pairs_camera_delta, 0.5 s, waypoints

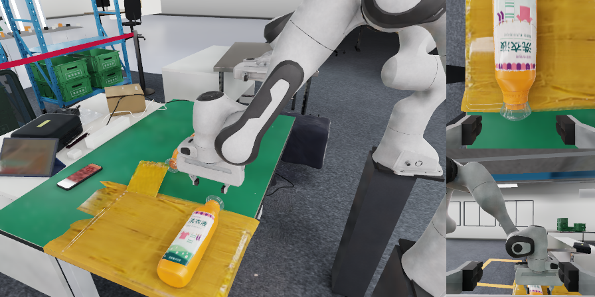R 118 -226 892, -30 49 -82, -95 -15 26, 78. L -40 110 820, -3 85 53, -93 -21 29, 78. Camera 639, 0 -86 -51

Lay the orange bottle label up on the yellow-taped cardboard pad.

R: rotation rx=-0.4 ry=+0.3 rz=+0.1 | L: position x=+6 y=-12 z=-7 rotation rx=-1.0 ry=-0.5 rz=-1.8
